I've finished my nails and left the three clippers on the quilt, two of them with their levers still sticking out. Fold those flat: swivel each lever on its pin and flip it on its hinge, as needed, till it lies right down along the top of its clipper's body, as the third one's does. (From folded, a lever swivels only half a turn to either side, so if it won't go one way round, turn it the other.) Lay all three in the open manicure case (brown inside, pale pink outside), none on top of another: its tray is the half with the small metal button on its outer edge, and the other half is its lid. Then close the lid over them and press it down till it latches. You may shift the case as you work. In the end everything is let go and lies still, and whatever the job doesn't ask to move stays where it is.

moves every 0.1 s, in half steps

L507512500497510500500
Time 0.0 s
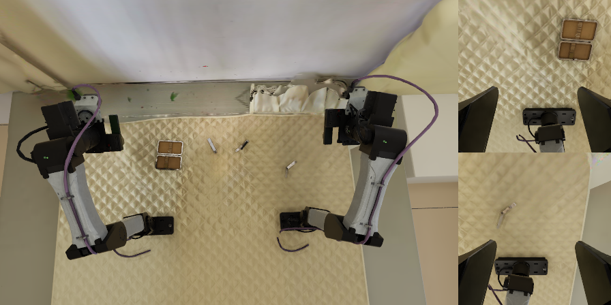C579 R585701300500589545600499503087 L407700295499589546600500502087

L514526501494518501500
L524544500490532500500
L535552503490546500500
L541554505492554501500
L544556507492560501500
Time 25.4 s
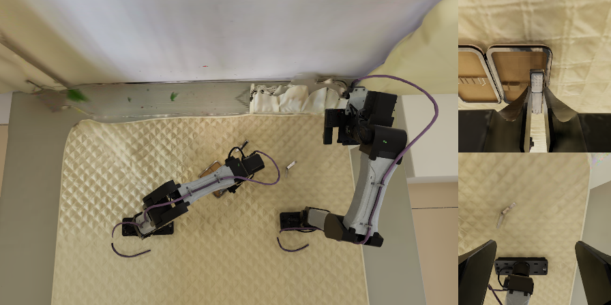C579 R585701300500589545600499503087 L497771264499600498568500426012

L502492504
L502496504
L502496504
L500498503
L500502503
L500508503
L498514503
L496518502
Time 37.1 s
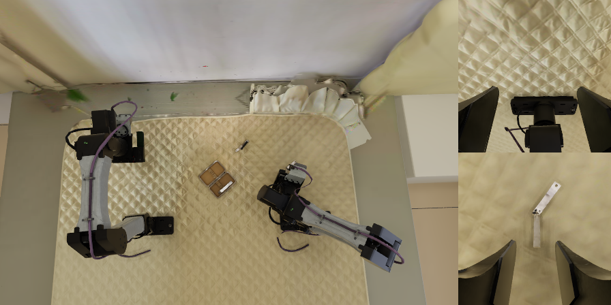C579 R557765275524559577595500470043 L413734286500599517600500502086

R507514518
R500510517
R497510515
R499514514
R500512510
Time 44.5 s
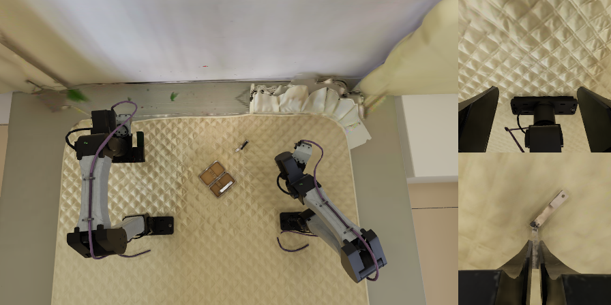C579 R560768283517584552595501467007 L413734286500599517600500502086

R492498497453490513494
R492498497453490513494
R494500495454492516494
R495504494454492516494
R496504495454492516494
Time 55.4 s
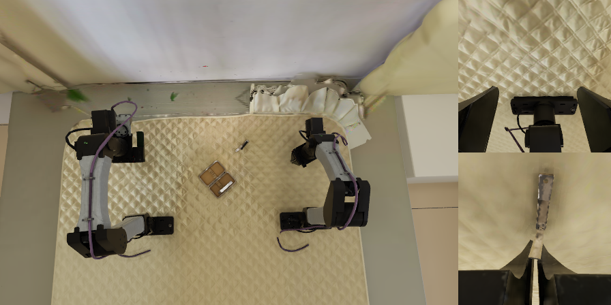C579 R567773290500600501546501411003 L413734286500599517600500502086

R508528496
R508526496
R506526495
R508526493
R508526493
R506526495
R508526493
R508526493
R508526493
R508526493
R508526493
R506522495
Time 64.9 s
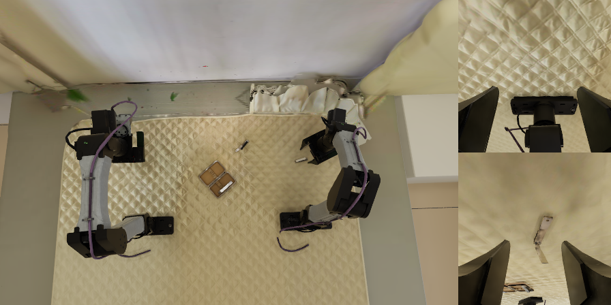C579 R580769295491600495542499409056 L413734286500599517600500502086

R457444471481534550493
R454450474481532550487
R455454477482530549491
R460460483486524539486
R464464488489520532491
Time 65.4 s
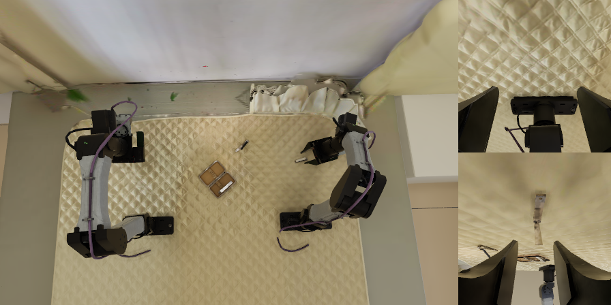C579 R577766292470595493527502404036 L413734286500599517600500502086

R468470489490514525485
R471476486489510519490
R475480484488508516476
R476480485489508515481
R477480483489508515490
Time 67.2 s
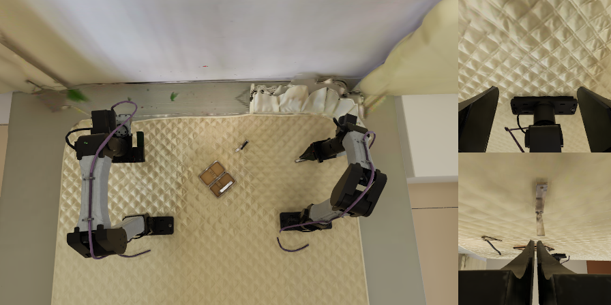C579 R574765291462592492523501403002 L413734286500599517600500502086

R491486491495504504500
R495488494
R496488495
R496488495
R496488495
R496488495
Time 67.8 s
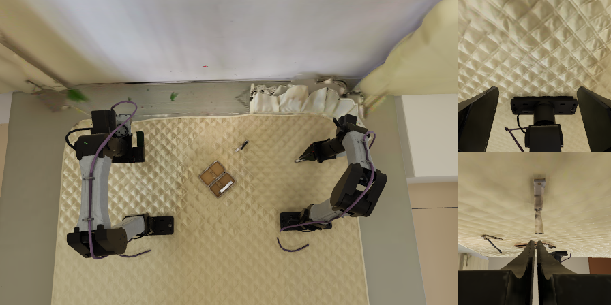C579 R573765291461592491522500402002 L413734286500599517600500502086

R496488495
R497490498
R498492499
R500492503
R500492503
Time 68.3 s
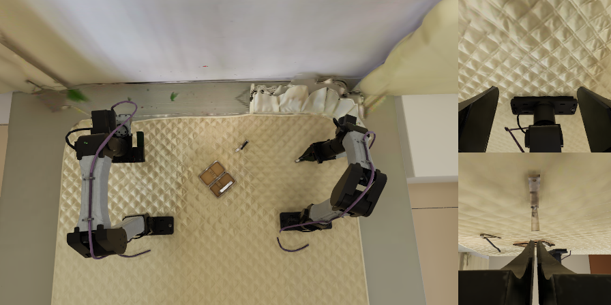C579 R573764290460591489522498402002 L413734286500599517600500502086

R500492503
R502500504
R504506505
R506518505
R511528505
R515538506
R519546509
R520552510
R520552510506496499500
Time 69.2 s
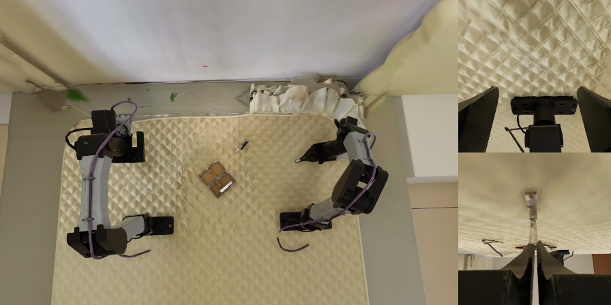C579 R575768290460591489519497402002 L413734286500599517600500502086

R516544509506494499500
R514540508507494498500
R511538508507494498500
R512538507507494498500
R512538507504494498500
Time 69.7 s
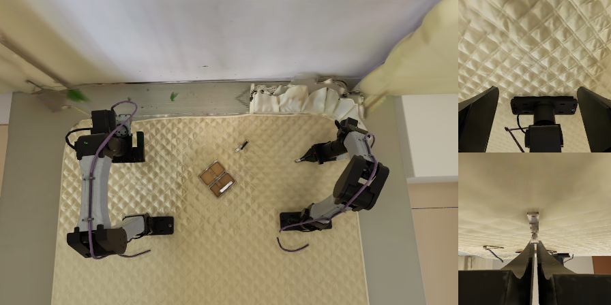C579 R576772290459591490519497402002 L413734286500599517600500502086

R511538505504494498500
R509540504504494498500
R508536506505494496500
R506530505505496496500
R508526503505496496500
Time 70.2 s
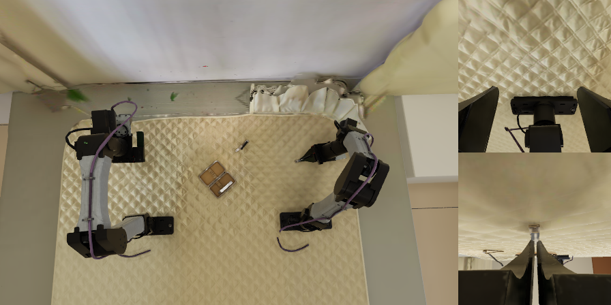C579 R577774291459591489520498402002 L413734286500599517600500502086

R508524503505496496500
R508522503504496498500
R508522503504496498500
R506522502504494498500
R505522504504494498500
R506522502504494498500
R505522504504494498500
R505522504504494498500
R505522504502496497500
R505520504504496498500
R505522504504496498500
R506522502504496498500
R505522504502496497500
R505520504504496498500
R505520504504496498500
R505520504504496498500
R505520504504496498500
R506522502502494497500
R506520502502496497500
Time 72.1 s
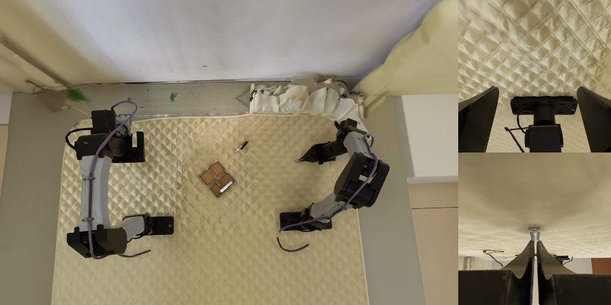C579 R577775291459591490520499402002 L413734286500599517600500502086

R506520502
R506520502
R506520502
R506504502502496497500
R506490502502496494500
R506474502503496490500
R506458502503496485500
R506452502507496473506
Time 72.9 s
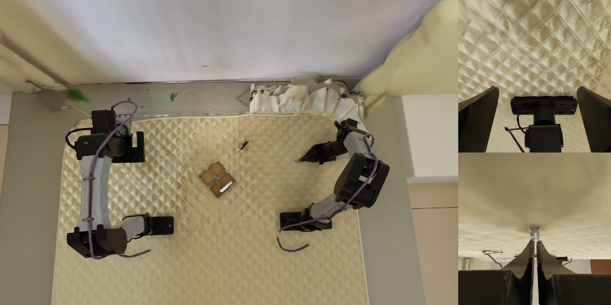C579 R577774291461592491521499402003 L413734286500599517600500502086

R503450502510496463506
R503456500510498455517
R503470492507500450514
R509486491505502452524
R513494499508504451516
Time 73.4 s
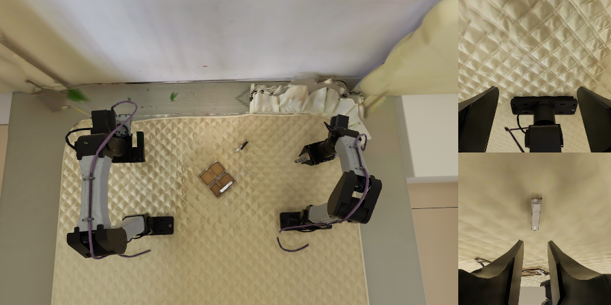C579 R575769290484598494527499404031 L413734286500599517600500502086

R518510506509506460526
R519520511511506468517
R519514514511506478510
R517512517512504484508
R513512517511504488507
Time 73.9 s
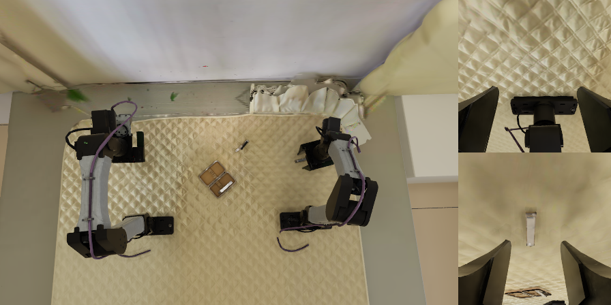C579 R577773290495600496525497403056 L413734286500599517600500502086

R509516514507502490505
R508516513507502490500
R508510513506502492500
R507512510505502494500
R507514510503502492500
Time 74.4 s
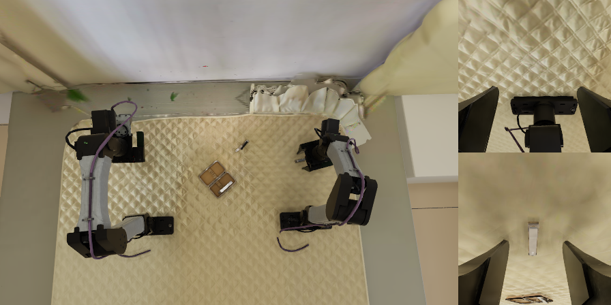C579 R577776290496600498525499403059 L413734286500599517600500502086

R506518509503502492500
R507516508503502492500
R507512508503502492500
R507512508503502492500
R506512505502502494500
R506512505502500494500
R506512505502500494500
R506512505502502494500
R506512505502502494500
R506512505502500494500
R506512505502500494460
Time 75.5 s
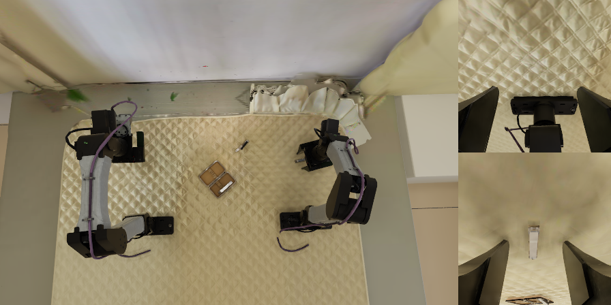C579 R577776291496600498525499403052 L413734286500599517600500502086

R506512505502502494460
R508512503501502491460
R508506506501500491479
R510506507503502490487
R510506507501502491491
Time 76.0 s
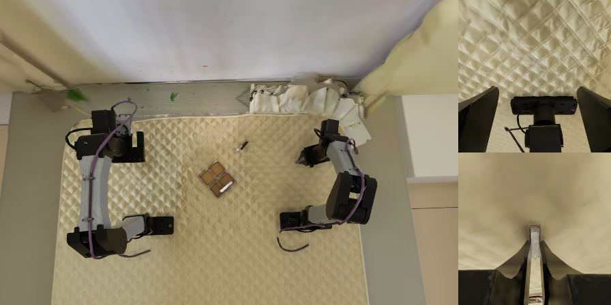C579 R576776290495600498525499403009 L413734286500599517600500502086

R510506510504502491491
R510506510504502491491
R510506510504502491491
R510506510504502491491
R510506510504502491491
R510506510504502491491
R510506510504502491491
R510506510504502491491
R510506510504502491491
R510506510504502491491
R510490510504502491491
R510472510504502491491
R506444509504500491491
R500414507504500491491
R472400502504496491491
R445400490503492492491
R423428473499490494491
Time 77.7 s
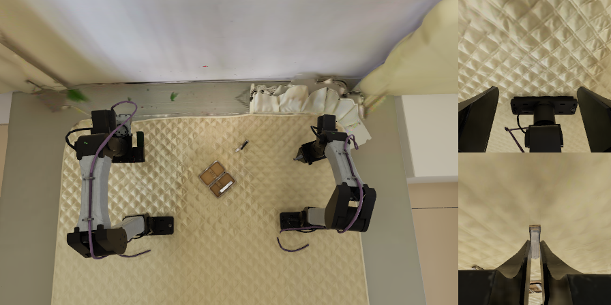C579 R570766291497600500531501405009 L413734286500599517600500502086

R419452465496492495491
R421464469499494494491
R448470479502500494491
R447474481502500494491
R441476479504498495491
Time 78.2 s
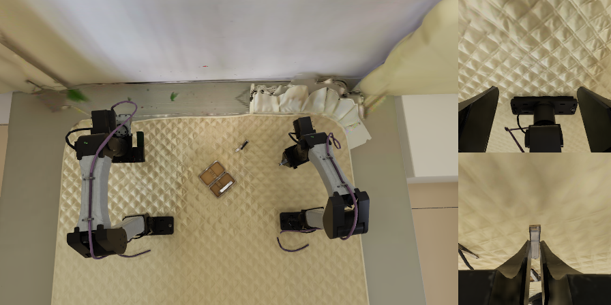C579 R555763286498600498539499408009 L413734286500599517600500502086

R426476476504494495491
R441476482504496495491
R443474486505500496491
R438474487505500496491
R423472486505496496491
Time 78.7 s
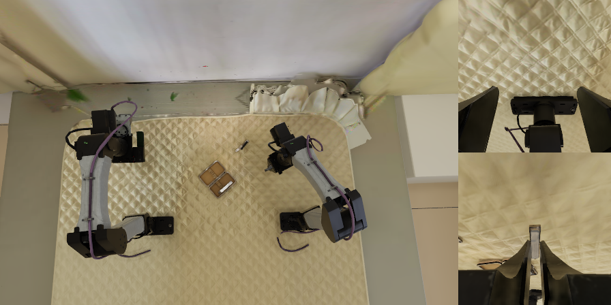C579 R540762281498600497546498411009 L413734286500599517600500502086

R438474494505496496491
R440478494504498495491
R435482490504498495491
R422480485504494495491
R437480491502496497491
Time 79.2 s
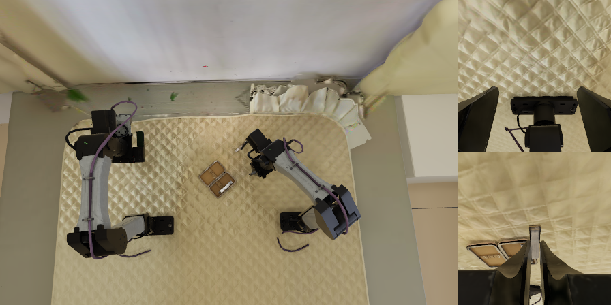C579 R525762278499600498554499416009 L413734286500599517600500502086

R439480492502498497491
R435480490502498497491
R420480484502494497491
R435480487504494498491
R437480488504496498491
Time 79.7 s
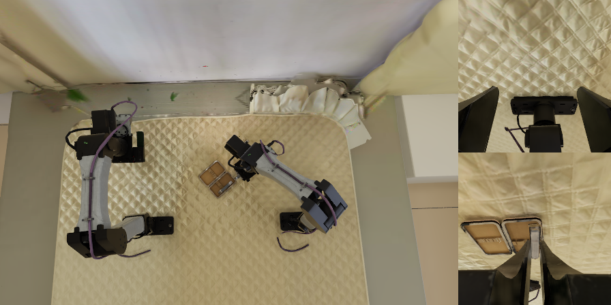C579 R511761274499600498560499420009 L413734286500599517600500502086

R435480487502496497491
R419480485502494497491
R439484485502494497491
R448492487504496495491
R455498487504498495491
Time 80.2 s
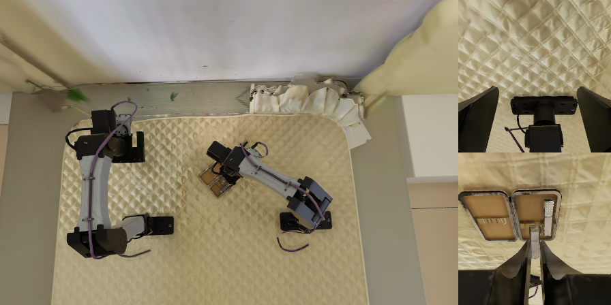C579 R498762271499600498565499424009 L413734286500599517600500502086

R451498492502498497491
R463508493
R477512501504500498491
R485514504
R484512505506500502491
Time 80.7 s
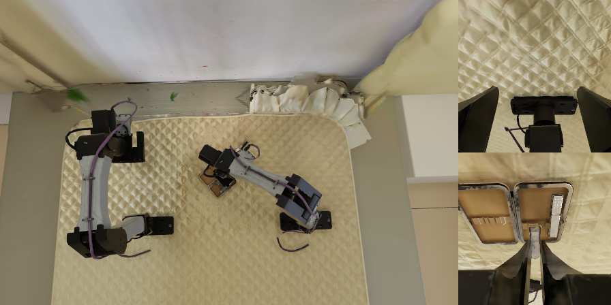C579 R494766270502600496566496425009 L413734286500599517600500502086

R484506505508500503491
R486508505506500502491
R492514504507502500491
R495518504
R496520502
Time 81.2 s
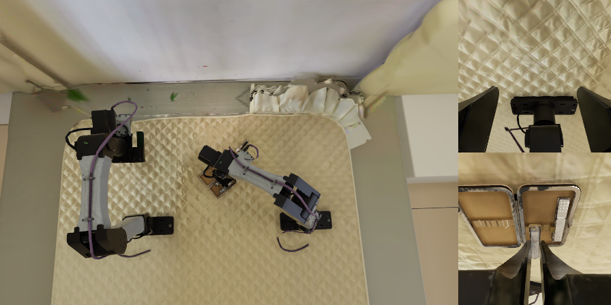C579 R493768270501600497566497425009 L413734286500599517600500502086

R494518505
R494512505
R494506505
R494502505
R495500504
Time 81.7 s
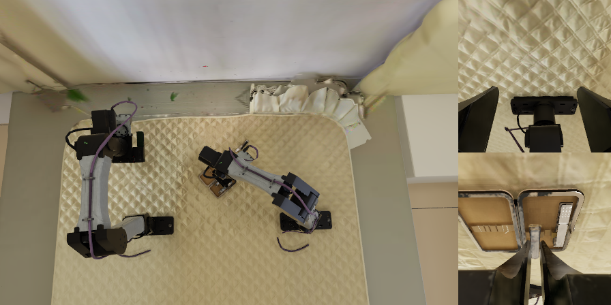C579 R492770270500600497566498425009 L413734286500599517600500502086

R495500504
R495500504
R496500505
R496500505
R496500505
R496500505
R496500505
R498500503
R498500503
hold
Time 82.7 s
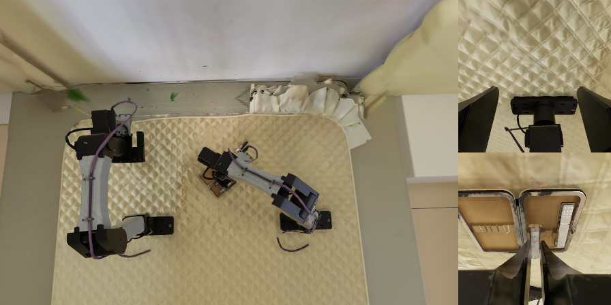C579 R492770270501600499566499425009 L413734286500599517600500502086

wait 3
R499504502500498500491
R499510502
R500516500500496500491
R502518501500494500491
R503514500
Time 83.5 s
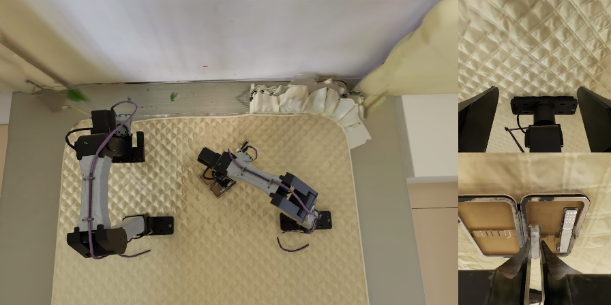C579 R492772270501600499566499425009 L413734286500599517600500502086

R502508501
R502504501
R503504500
R503502500
R504502498
R504502498
R504504498
R504504498
R504502498
R506502499
R506502499
R504504498
R504504498
R504502498
R504502498
R504502498
R504502498
R506502499
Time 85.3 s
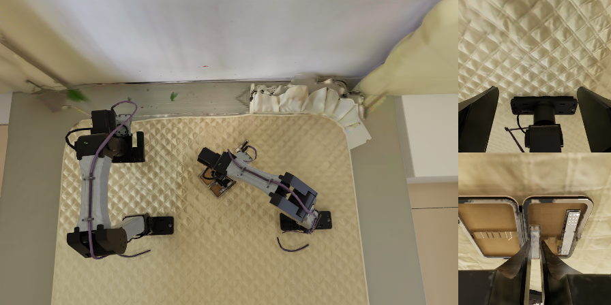C579 R491772271501600500566499425009 L413734286500599517600500502086

R504502498
R504502498
R504502498
R503502500
R503502500
hold
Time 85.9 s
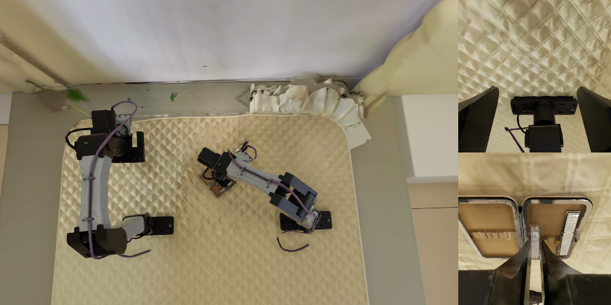C579 R492772270501600500567499426009 L413734286500599517600500502086

R503502500498500499514
R503502500498500499508
R503500500498500499506
hold
hold
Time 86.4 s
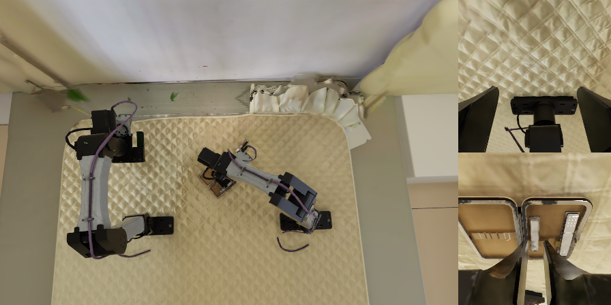C579 R492773270501600499567499426017 L413734286500599517600500502086

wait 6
R501484498
R501468498
R500436500
R498404503
R503390510507498498500
R515390513511496491500
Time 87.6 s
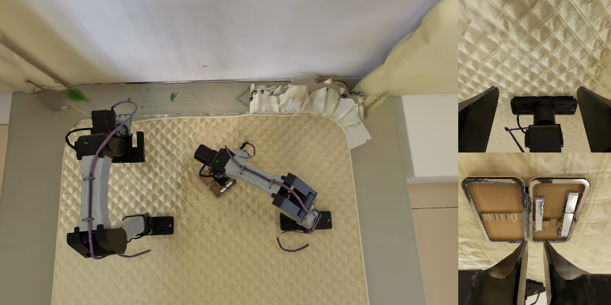C579 R490764272503600499568498427017 L413734286500599517600500502086

R532410524523494479500
R543430536530492472500
R553452546538492466500
R555466550541490461500
R553476556543490457506
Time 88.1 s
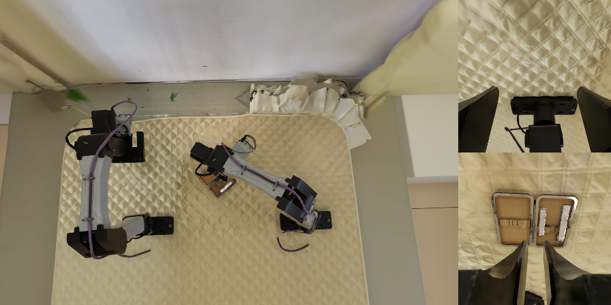C579 R496755279518597517570500429017 L413734286500599517600500502086

R552482561545490456506
R551486562545490456507
R552484565547490455500
R548478567549488457506
R547476569552488459500
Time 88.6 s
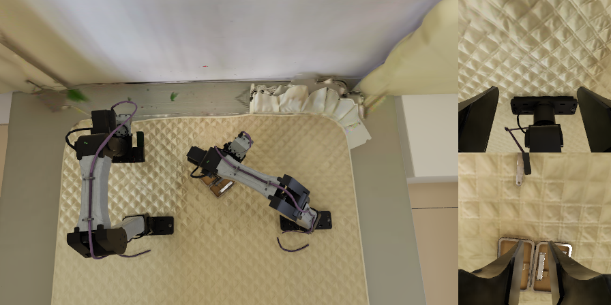C579 R504755289539583541575498434027 L413734286500599517600500502086

R544474569551488461506
R547476569551490461500
R545490560548490461505
R542502555546492464500
R527512544538494476506
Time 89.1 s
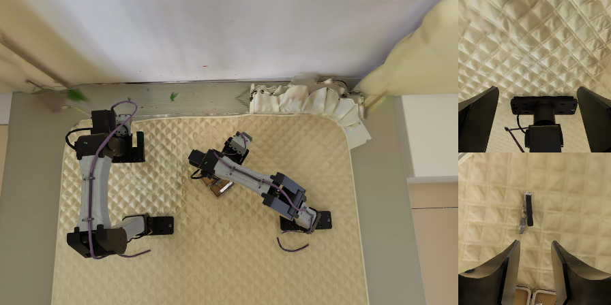C579 R512755298552560560578495438035 L413734286500599517600500502086

R510516534529496487500
R501516526524496495500
R497514520520498500500
R497512518517498500500
R494512515514498501500
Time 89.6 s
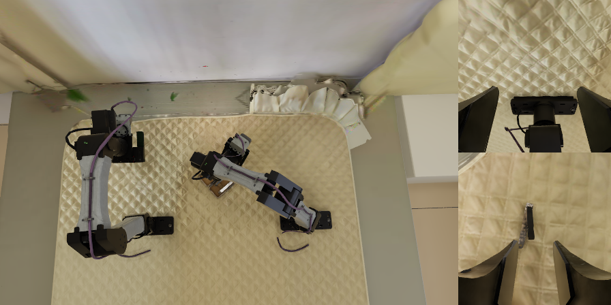C579 R513759300553554565579495439038 L413734286500599517600500502086

R496514512513498502500
R497514510512500501500
R499512509512500501500
R495506511512500501500
R496500509512498501500
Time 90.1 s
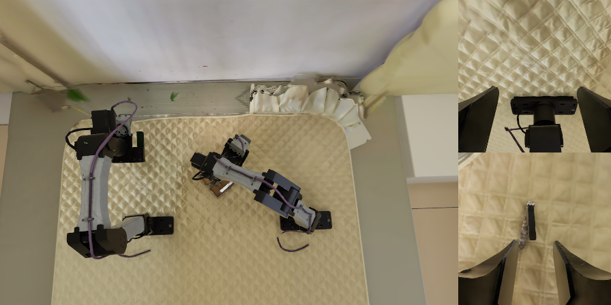C579 R513762301553553566579496439038 L413734286500599517600500502086

R499498509512498501500
R499496509512498501500
R499494509510498500500
R496492509510498500500
R497490508510498500500
R497490508510498500500
R499490509510498500500
R499490509510498500500
R497490508510498500500
R497490508510498500500
R499490509510498500500
R499490509510498500500
R499490509510498500500
R497490508510498500500
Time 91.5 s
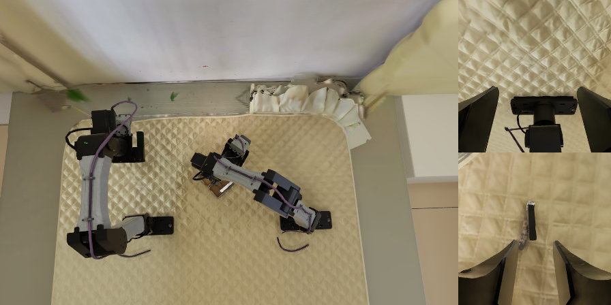C579 R513763301553553566579496439038 L413734286500599517600500502086

R497490508510500500500
R497492508509500501500
R498492506507500500500
R498494506507500500500
R498494506507500500500
R498494506507500500500
R496494505507500500500
R496494505507500500500
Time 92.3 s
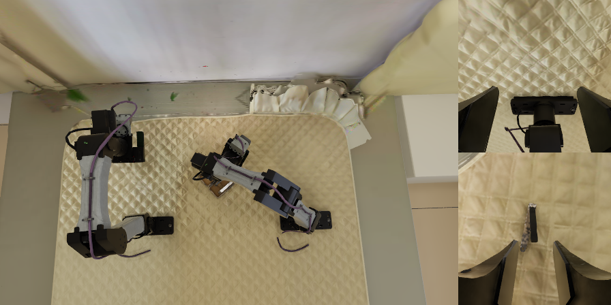C579 R513762301553552567579497439038 L413734286500599517600500502086

R498494503
R498496503
R498496503
R502502507504494501500
R506506512504490501500
R511514518503488500500
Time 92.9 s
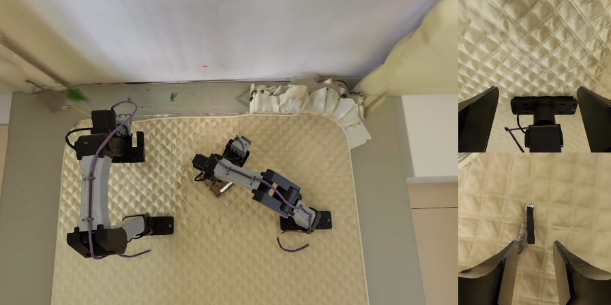C579 R514766301553551568580495441038 L413734286500599517600500502086

R507504525505488504500
R499488529507490508500
R498480530509494511500
R496478529509496511500
R498480526510496510500
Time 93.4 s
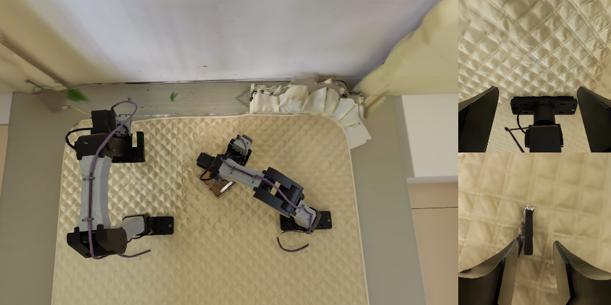C579 R516770303550551570583494445038 L413734286500599517600500502086

R500482524509498509500
R500480524509498509500
R500482524509498509500
R502482521507500508500
R501482516505500506500
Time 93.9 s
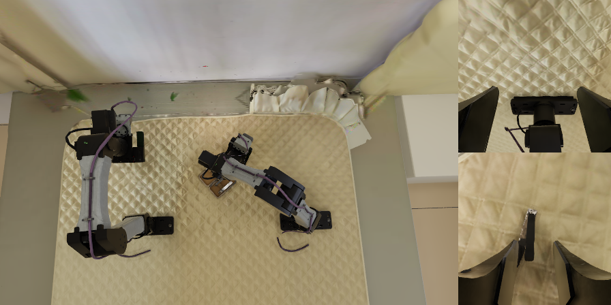C579 R516771305549551571584496446038 L413734286500599517600500502086

R499482512505500506500
R500482510505500506500
R500482510505500506500
R500482510504500505500
R501482508502502507500
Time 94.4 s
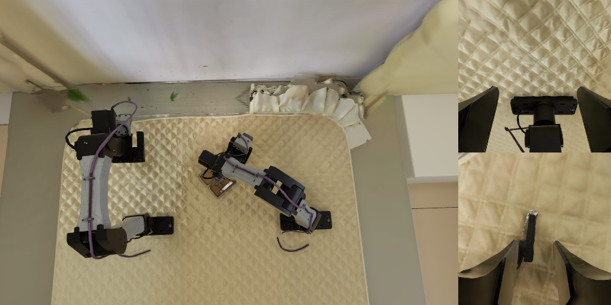C579 R516771306549550572584496446038 L413734286500599517600500502086

R500482507502502507500
R500482507502502507500
R500482507502502507500
R500482507502502507500
R500482507502502507500
R500482507502502507500
R498484506502500507500
R496488502
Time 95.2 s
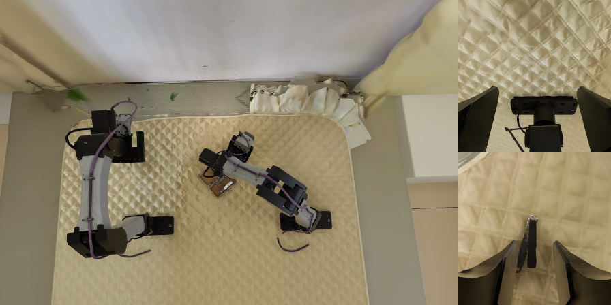C579 R517769307549550572583498445038 L413734286500599517600500502086

R496494499
R496496499
R496498499
R496496499
R496496499
R496498499
R496498499
R496496499
R496496499
R496496499
R496498499
R496498499500498503461
R496498499500500503461
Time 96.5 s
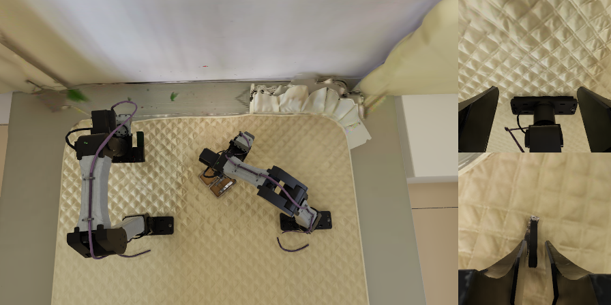C579 R517769307548550572584498445013 L413734286500599517600500502086

R498498499500500503480
R497496498500500503494
R497496498500500503494
R496498499500500503494
R497496498
R498496499
R498496499
R497496498
R497498498
R498498499
R496496499
R497498498
R497496498
R498496499
R497496500
R496496499
R497496498
R497496498
R498498499
R497498498
R497498498
R498496499
R498498499
R497498498
R497496498
R497498498
R498498499
R498498499
R497498498
R495500496492500507494
R495504494485500511494
R493508492473500520494
R491514489464498526494
